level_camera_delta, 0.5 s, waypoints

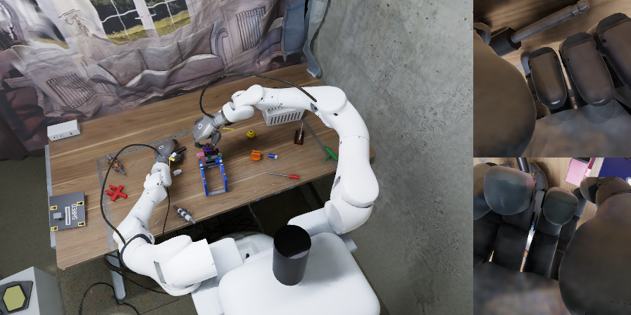R -127 1066 755, 6 99 10, 97 -4 -23, 0, tips -40 -162 224, -40 -166 224, -8 -128 156, 13 -124 144, 20 -139 139. L -275 1225 852, 27 89 35, -57 -14 81, 38, tips -56 149 226, -55 195 226, -16 144 139, 0 148 130, 17 150 127. Camera 1238, 0 83 55, 100 0 0

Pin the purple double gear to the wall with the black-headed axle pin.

R500500500500500500500t500500500i500500500 L500499501501500500501
